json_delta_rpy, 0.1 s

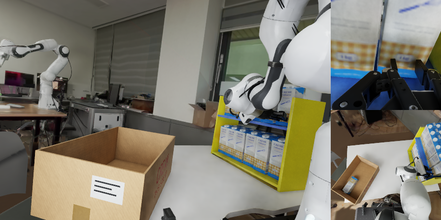R 490 -423 326, 4 -98 -20, -99 -7 14, 34. Camera -176 382 359, 96 -29 -7, -28 -95 12

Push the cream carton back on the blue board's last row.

{"arm": {"position": {"x": 0.2, "y": -0.4, "z": 0.0}}}
